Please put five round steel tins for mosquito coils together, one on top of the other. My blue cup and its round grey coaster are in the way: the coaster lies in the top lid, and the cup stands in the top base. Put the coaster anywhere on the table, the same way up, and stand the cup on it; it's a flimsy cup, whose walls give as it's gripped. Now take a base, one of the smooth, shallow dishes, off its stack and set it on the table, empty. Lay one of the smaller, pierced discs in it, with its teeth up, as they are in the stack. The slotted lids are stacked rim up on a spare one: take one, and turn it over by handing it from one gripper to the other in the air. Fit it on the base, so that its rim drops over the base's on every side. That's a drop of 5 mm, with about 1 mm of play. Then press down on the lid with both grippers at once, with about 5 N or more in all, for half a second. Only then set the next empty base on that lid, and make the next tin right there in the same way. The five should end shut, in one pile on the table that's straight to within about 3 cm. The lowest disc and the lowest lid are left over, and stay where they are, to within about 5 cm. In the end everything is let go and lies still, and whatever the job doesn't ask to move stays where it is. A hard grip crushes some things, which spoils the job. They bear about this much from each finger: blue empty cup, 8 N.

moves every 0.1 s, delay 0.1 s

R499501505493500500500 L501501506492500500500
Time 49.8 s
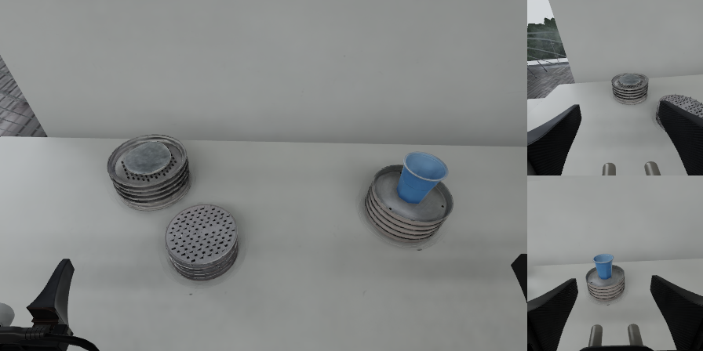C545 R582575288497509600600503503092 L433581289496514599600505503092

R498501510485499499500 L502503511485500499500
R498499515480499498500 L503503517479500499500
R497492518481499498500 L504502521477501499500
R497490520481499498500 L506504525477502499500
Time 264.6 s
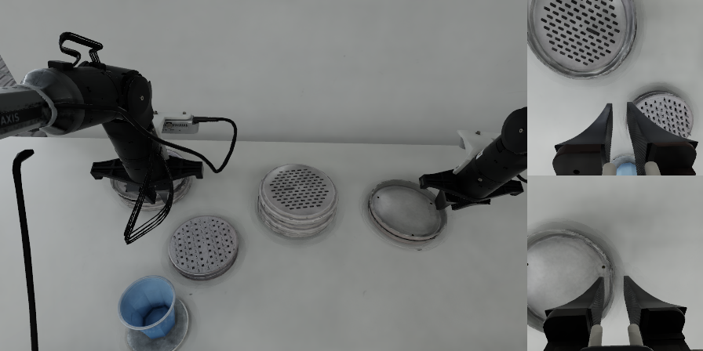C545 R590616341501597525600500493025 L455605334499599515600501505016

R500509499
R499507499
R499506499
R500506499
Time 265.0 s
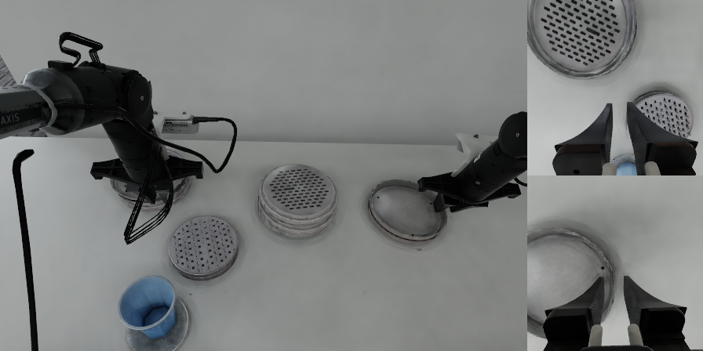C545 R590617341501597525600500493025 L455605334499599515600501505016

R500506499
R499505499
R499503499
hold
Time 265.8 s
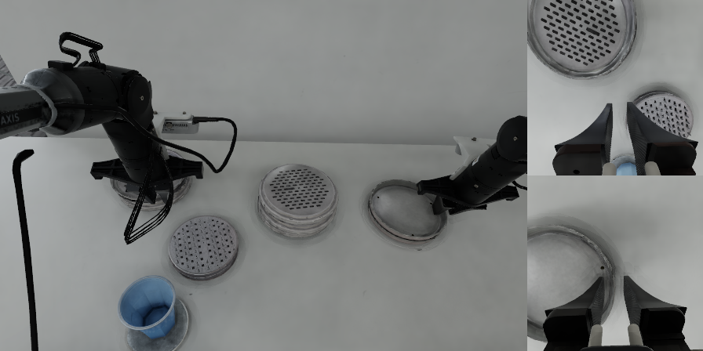C545 R590618341501597525600500494012 L455605334499599515600501505016

R500500500500500499488
hold
hold
hold
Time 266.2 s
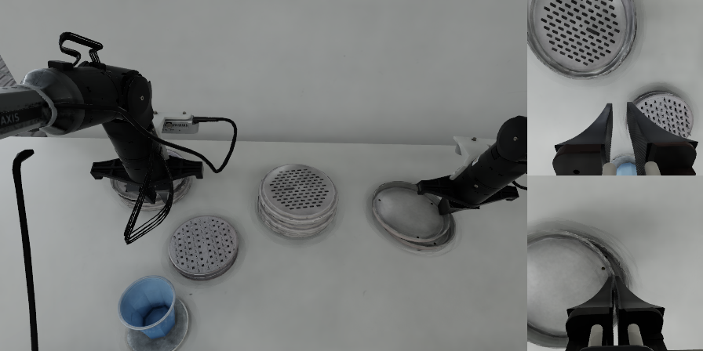C545 R590618341501597525600500494002 L455605334499599515600501505016

hold
hold
R500493500
R500486500
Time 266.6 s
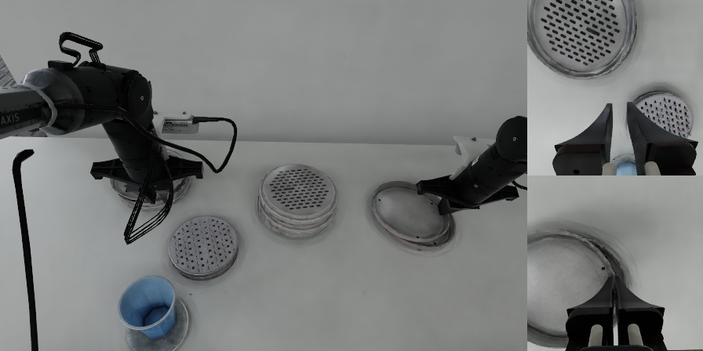C545 R590618341502597525600500493002 L455605334499599515600501505016

R488469502501497500499
R476453504503495500499
R465454507503492501499
R461463508503490501499
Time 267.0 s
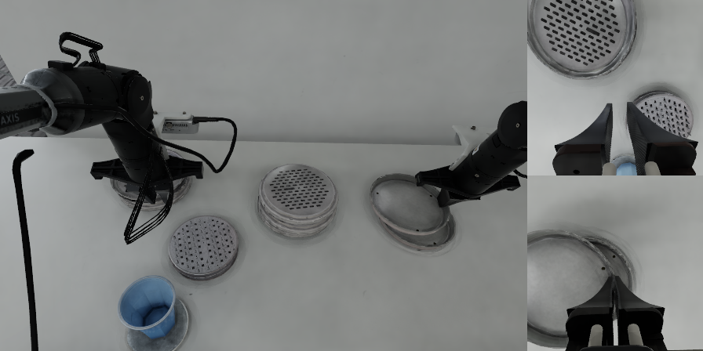C545 R582607343500596527600500500002 L455605334499599515600501505016

R461474507501489500499
R459481507500489500499
R457485508499489500499
R458489508498489500499
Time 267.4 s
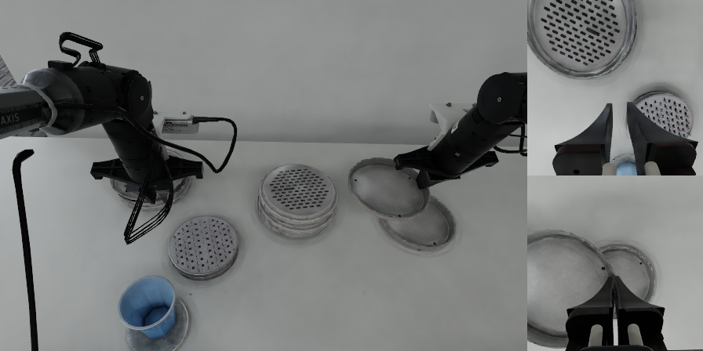C545 R569602346497596527599500512002 L455605334499599515600501505016

R458493507498489500499
R457494507498489500499
R457494508498489500499
R456494508498489500499
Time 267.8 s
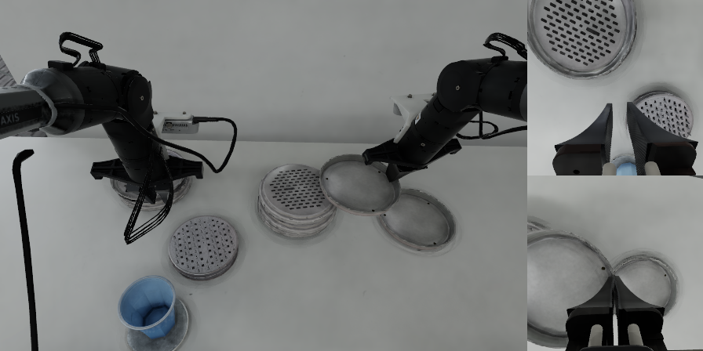C545 R557602348495597525597499523002 L455605334499599515600501505016

R457493507499490500499
R459493506499491500499
R471493503499493501499
R477492503500494501499
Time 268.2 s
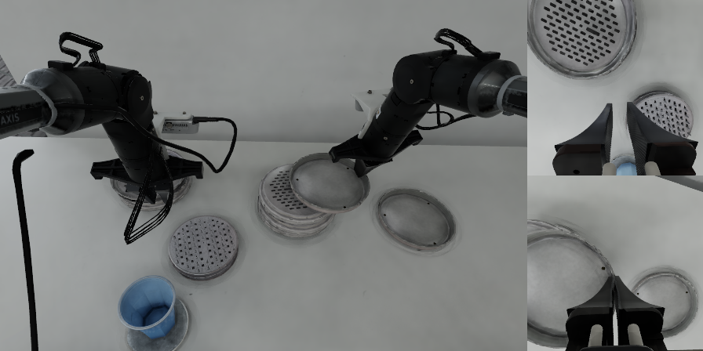C545 R544602351493597523595499533002 L455605334499599515600501505016

R480491503500495501499
R480490503501495501499
R481489502501495501499
R483489501501496501499
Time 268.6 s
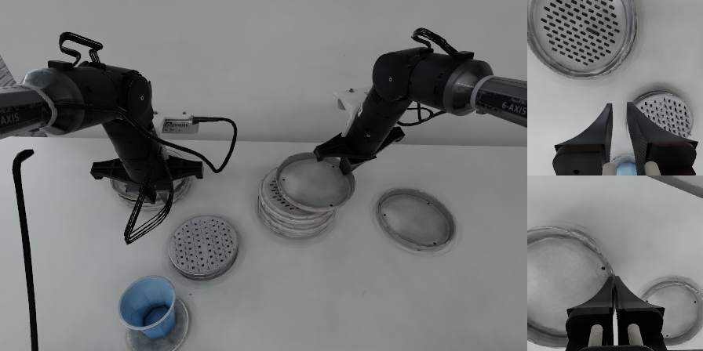C545 R538602353492597523593499537002 L455605334499599515600501505016

R487489500501497501499
R488489500501497501499
R489489501501497501498
R490489501501497501498
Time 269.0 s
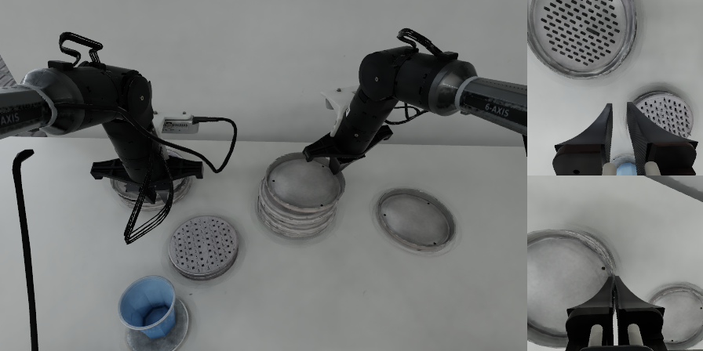C545 R534603353491597522592499539002 L455605334499599515600501505016

R491489501501497501498
R494489500
R496488499
R497488499
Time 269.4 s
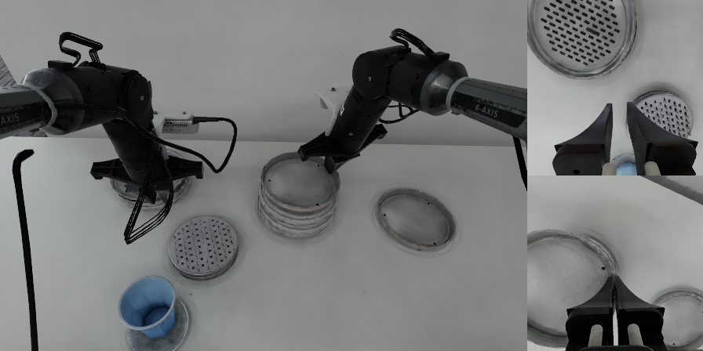C545 R533603353491597522592499540002 L455605334499599515600501505016

R498488499
R498488499
R498488499
R498489499
R498491499
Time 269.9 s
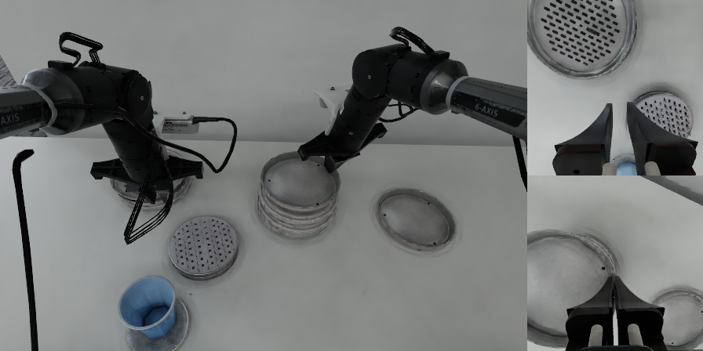C545 R533602353491597522591499541002 L455605334499599515600501505016

R499493500
R499496500
hold
hold
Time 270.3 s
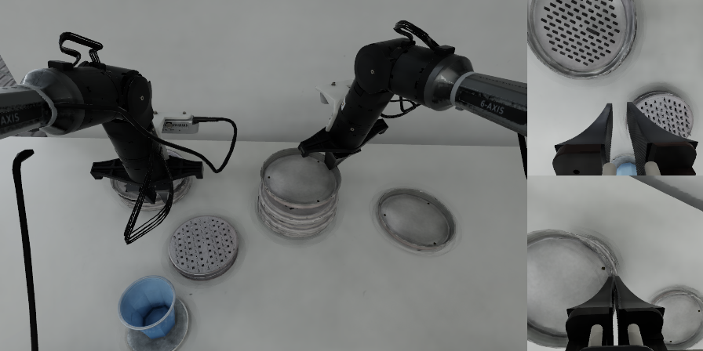C545 R532600353490597523591499541002 L455605334499599515600501505016

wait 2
R499505500
R499508501
R499511501
R499513502
R499514502
R499515502
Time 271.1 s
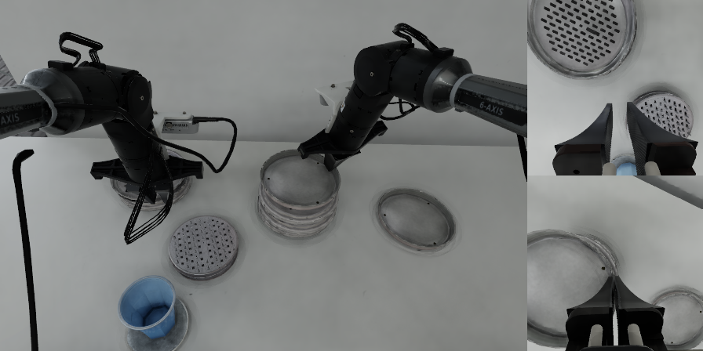C545 R532601353490597523591499541002 L455605334499599515600501505016

R499517502
R499515502
R499512502
R499509501
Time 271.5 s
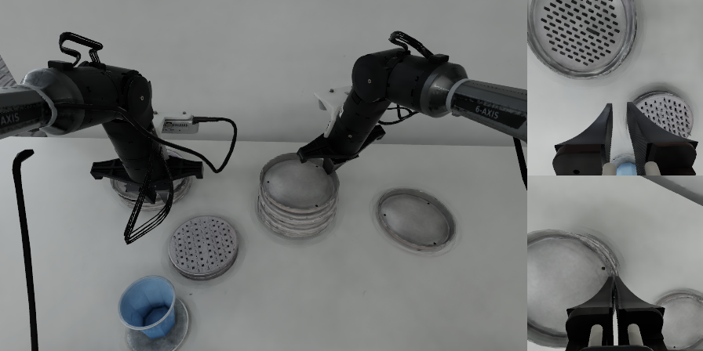C545 R532604353490597523591499541002 L455605334499599515600501505016

R499508501
R499507501
R500506501
R500504500
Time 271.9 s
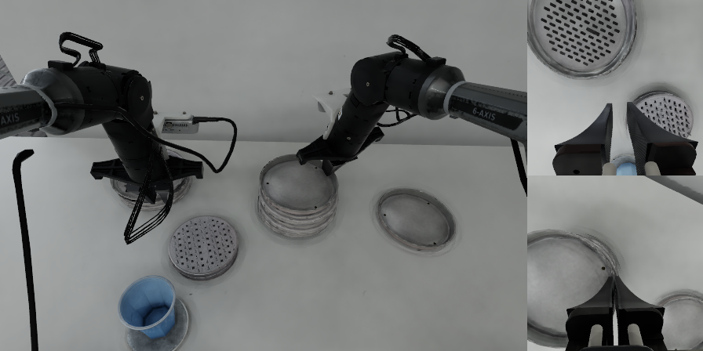C545 R532605354490597523591499541002 L455605334499599515600501505016

R500502500
hold
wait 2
R500500500500501501540
R500500500500501501540
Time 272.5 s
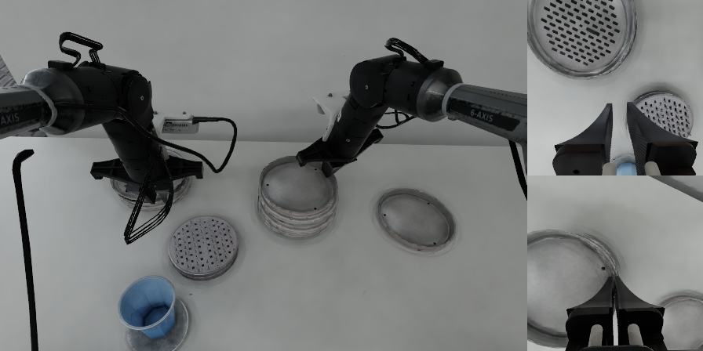C545 R532605354490597523591499541012 L455605334499599515600501505016

R500500500500500500540
R500499500500500500534
R501499500500500500520
R501499500500500500508
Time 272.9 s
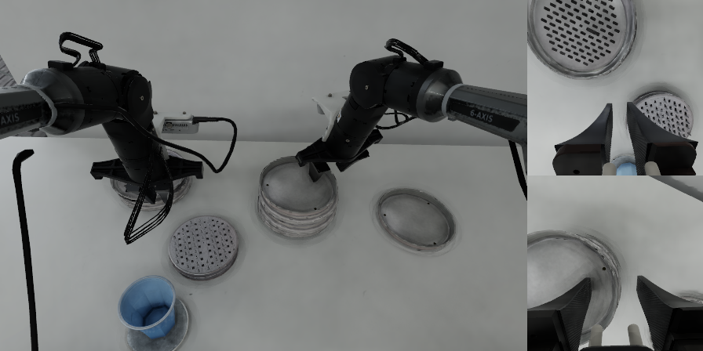C545 R532606354490597523591500541064 L455605334499599515600501505016

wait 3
R500493499
R500486499
R497477495502496500500
R493470492505492500500
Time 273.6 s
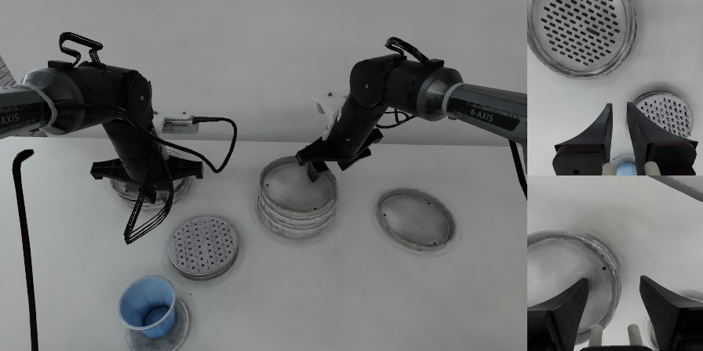C545 R532604353490597523591500541065 L455605334499599515600501505016

R489474488508487499500
R486483485509483499500
R484493484510480498500
R482496485512480498500
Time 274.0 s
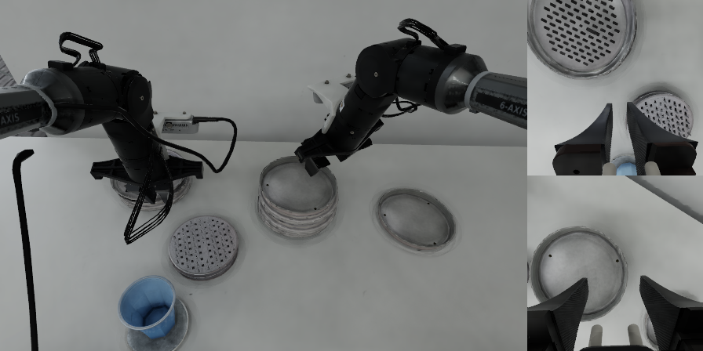C545 R527597348485594530581495558065 L455605334499599515600501505016

R480496485512480498500
R478496485513479499500
R481496488514479499500
R484497491515480499500
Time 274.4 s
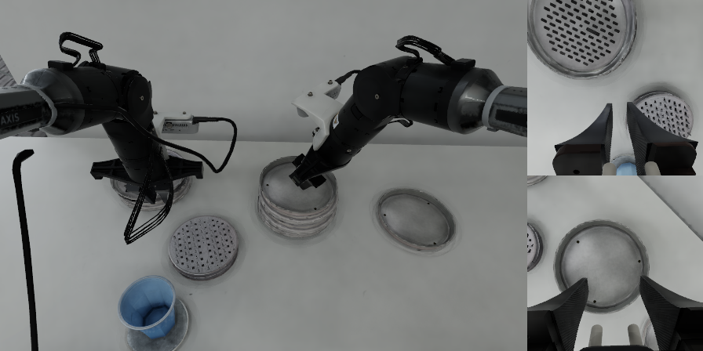C545 R521596342479591535568487572065 L455605334499599515600501505016

R485497493515481499500
R484497493515481498500
R483497493516482498500
R482497493516481499500
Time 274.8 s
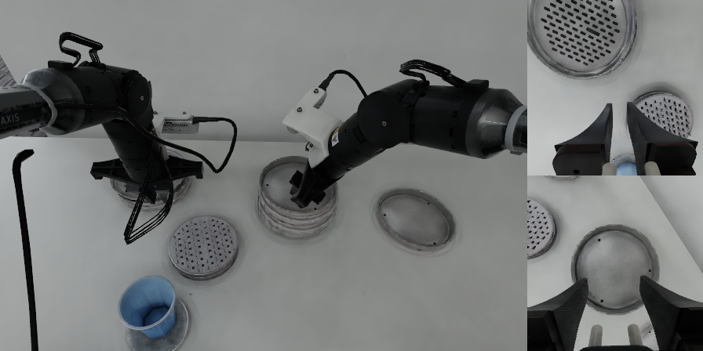C545 R518596338473586542552476582065 L455605334499599515600501505016

R482497493517481499500
R482497492517481498500
R481496492517482499500
R480496491517482499500
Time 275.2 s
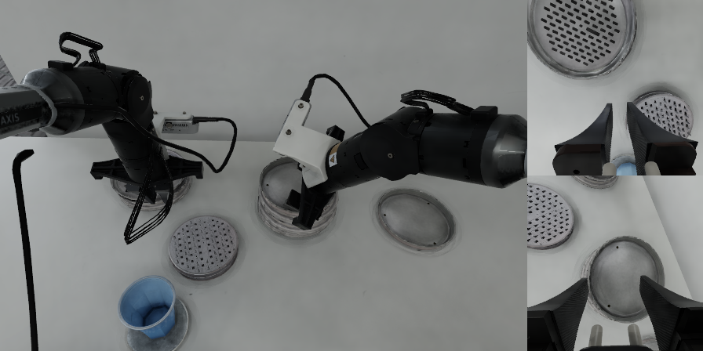C545 R513596333465581548533462587065 L455605334499599515600501505016

R480496491518482499500
R479496491518483499500
R479496491518483499500
R479497491518483499500
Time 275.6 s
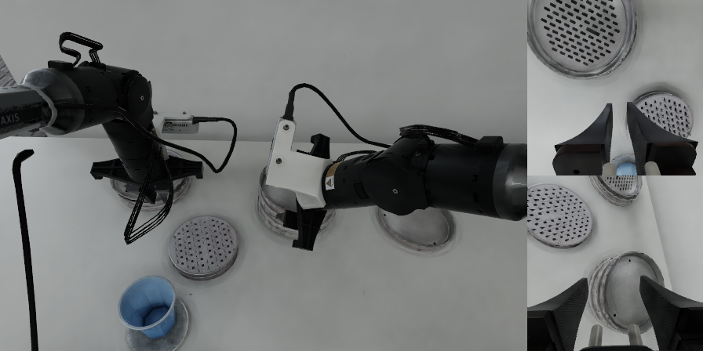C545 R508596327457573552512447584065 L455605334499599515600501505016

R479497491519482499500
R479497491520482499500
R479497491520483499500
R478498490520483499500
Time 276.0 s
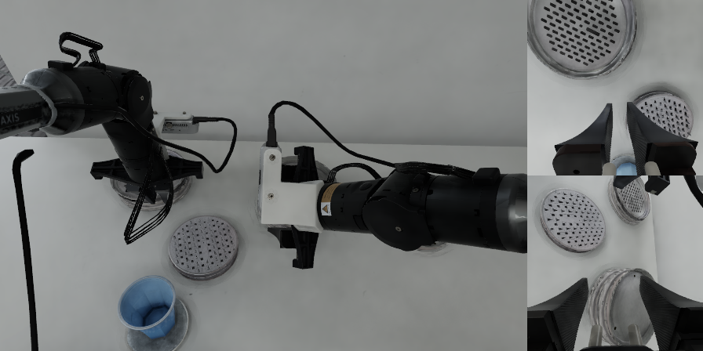C545 R504597323450567554496435576065 L455605334499599515600501505016

R478498490520483499500
R478499490520485500500
R478501490519485500500
R477504489520485499500
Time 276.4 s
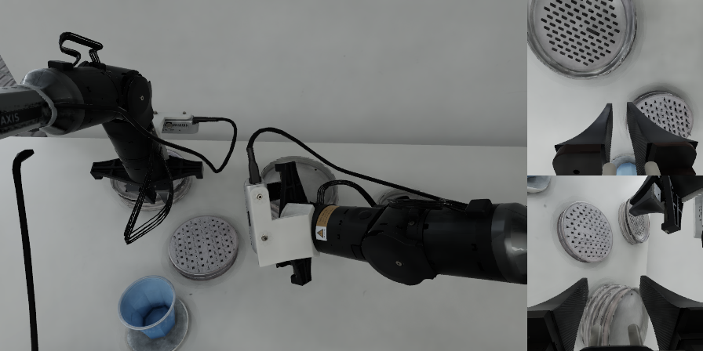C545 R497598317440558555478421558065 L455605334499599515600501505016

R479506490518486500500
R481505491517488500500
R483504493514490501500
R487501498510493502500
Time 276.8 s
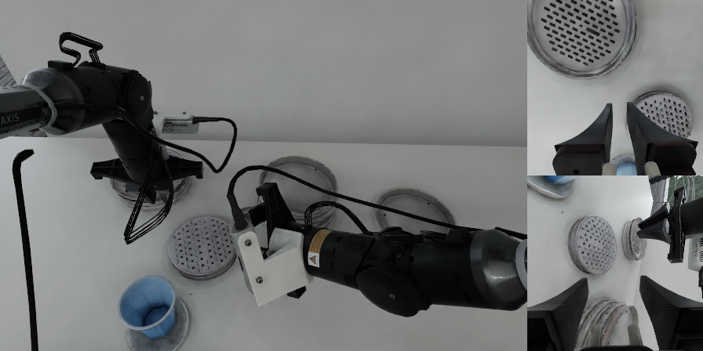C545 R493600313434552554468415543065 L455605334499599515600501505016

R488501499509495502500
R489501499509495502500
R489501498509495502500
R489502498509495502500
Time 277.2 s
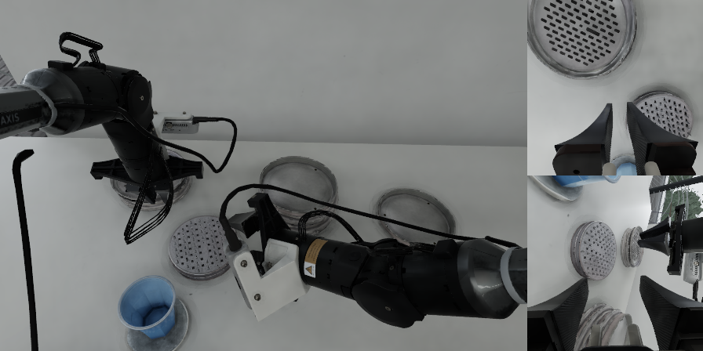C545 R492601312432550554465414536065 L455605334499599515600501505016

R489501498509495502500
R490501499508496502500
R492499501506497503500
R494498502504499504500
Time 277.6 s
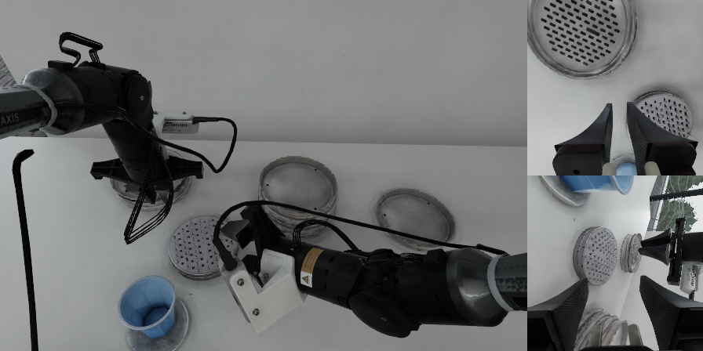C545 R490603310430548553462412529065 L455605334499599515600501505016

R495497503503499504500
R495497503503500504500
R495497503503500504500
R495497504503500504500
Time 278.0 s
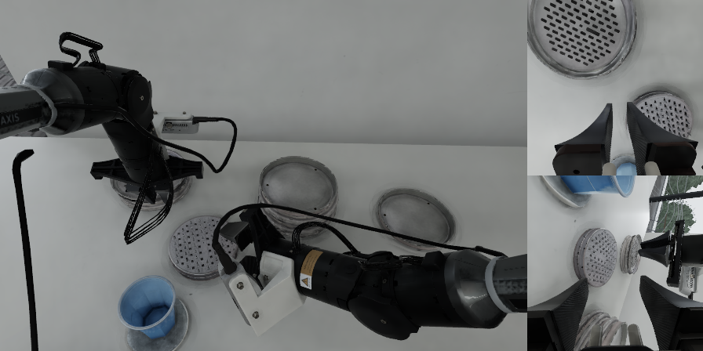C545 R490603310430547553462412528065 L455605334499599515600501505016

R496497503502500503500
R497498502
R498498501
R498498501
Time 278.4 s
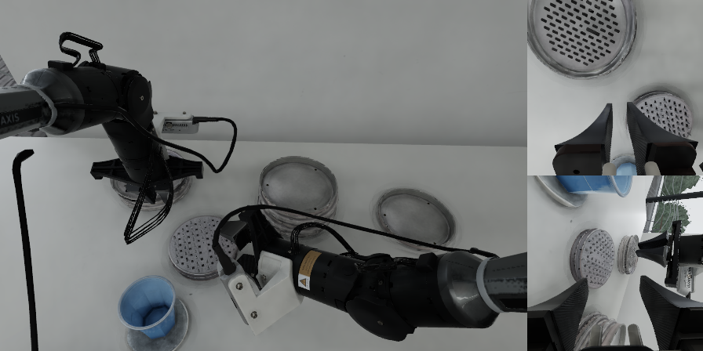C545 R489603311429545554464411527065 L455605334499599515600501505016

R499498501
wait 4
R495510504 L501515500
R491521507 L501530499
R491524507 L501534499
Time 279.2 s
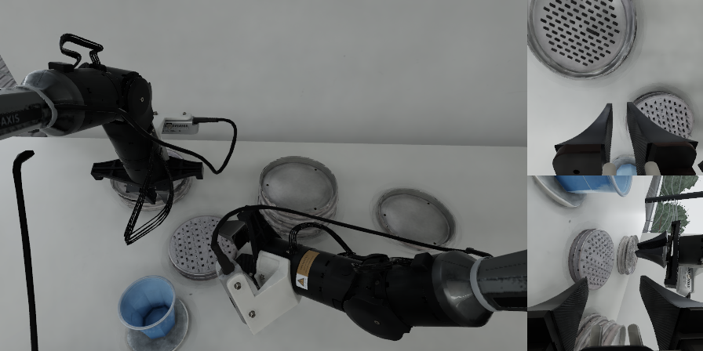C545 R487605312428545554464411527065 L455607335499599516600500505016

R495521504 L501532499
R498516502 L502527500
R499509501 L502517500
R500503501 L502511499
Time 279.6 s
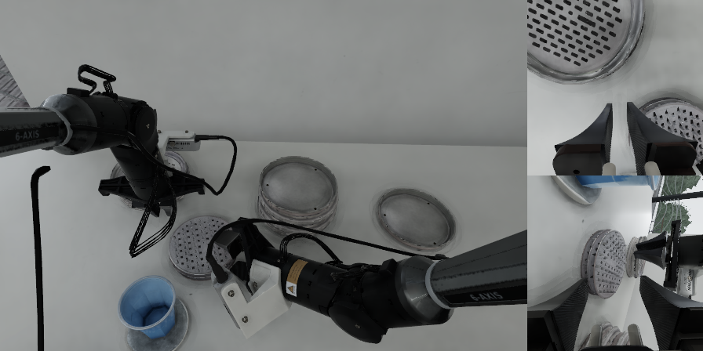C545 R486612312429545553464411527065 L455616335499599516600500506016

L506507495
R500498500 L510506492
L514505489
L515503489
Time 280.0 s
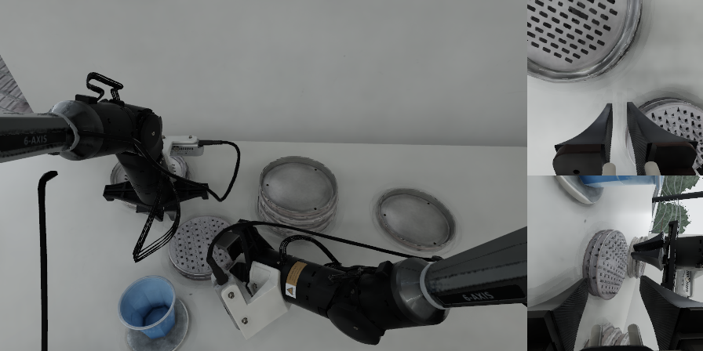C545 R486612312428545554464411527065 L458617333499599515600500506016

L514501490
L512501491
L509501492
L506501494
